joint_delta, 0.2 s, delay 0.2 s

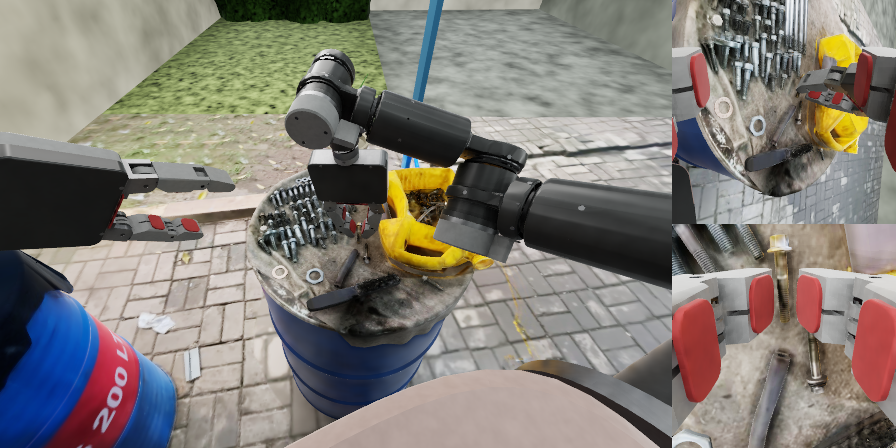R joints -20 107 -146 49 35 -110 -95, 501 -282 24, 12 -21 -97, -59 -80 10, 22. L joints -148 -95 121 -98 -51 92 -67, 515 21 217, 30 -74 -61, -11 -66 74, 106. Torso joints 35. Base. Head -24 47. Camera 72 -33 571, 63 -27 -72, -41 -91 -1

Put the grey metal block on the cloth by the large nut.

R535512510466510495486486 B500500500 E501500
